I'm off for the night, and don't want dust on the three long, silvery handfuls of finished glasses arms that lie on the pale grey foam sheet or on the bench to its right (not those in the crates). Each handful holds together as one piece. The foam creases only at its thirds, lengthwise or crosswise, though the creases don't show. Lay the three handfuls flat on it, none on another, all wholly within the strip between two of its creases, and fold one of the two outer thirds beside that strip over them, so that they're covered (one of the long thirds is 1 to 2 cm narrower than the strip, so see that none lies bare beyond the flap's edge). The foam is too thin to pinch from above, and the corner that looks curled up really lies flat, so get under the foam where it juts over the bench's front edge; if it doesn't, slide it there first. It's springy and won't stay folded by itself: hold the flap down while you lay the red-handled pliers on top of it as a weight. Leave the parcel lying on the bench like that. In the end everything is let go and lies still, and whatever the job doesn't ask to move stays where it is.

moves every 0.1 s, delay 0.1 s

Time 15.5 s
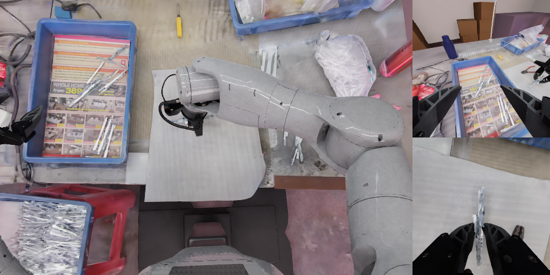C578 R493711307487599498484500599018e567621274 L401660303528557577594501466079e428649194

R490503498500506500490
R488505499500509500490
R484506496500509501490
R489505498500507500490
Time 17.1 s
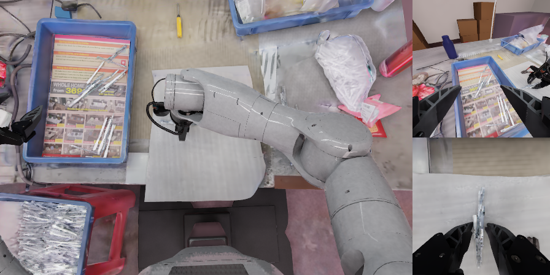C578 R486718306486599501504500600028e560629270 L401660303528557577594501466079e428649194

hold
R500487499
R500474500
R500480503
R501492504
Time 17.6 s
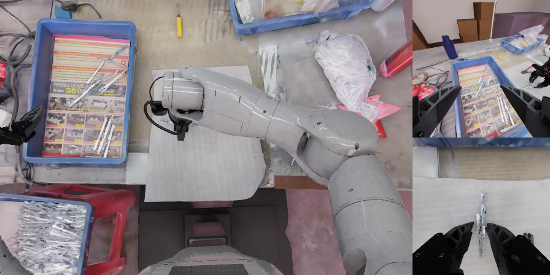C578 R486713305486599500504500600028e561628271 L401660303528557577594501466079e428649194

R502499501
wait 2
R507499500500498500500
R513499499500497500500
R516499500500496500500
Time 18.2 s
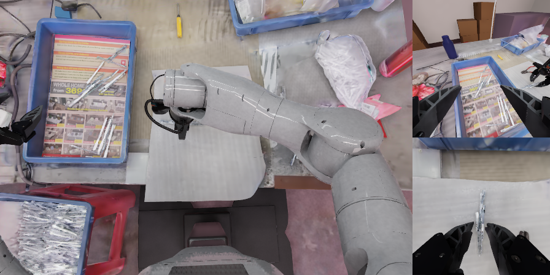C578 R487711305486599500502500600028e563627272 L401660303528557577594501466079e428649194

R516499499500496500500
R516499500500496500500
R516499499500496500500
R510499500
